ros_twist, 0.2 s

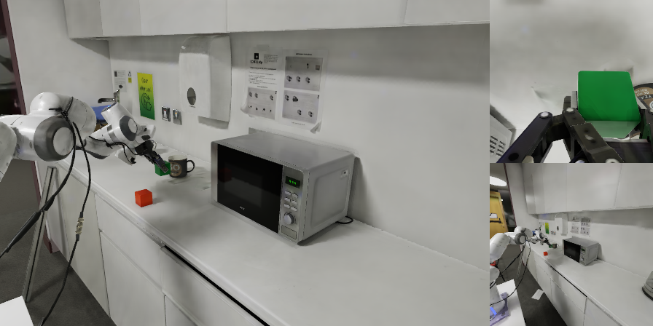R 740 452 97, 58 -2 -82, 3 100 -1, 51. Camera 89 -783 571, 64 70 -31, 74 -67 2

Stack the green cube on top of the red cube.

twist: {linear: {x: -0.136, y: -0.084, z: 0.032}, angular: {x: 0.01, y: 0.00, z: 0.06}}
gripper: {position: 0.011}
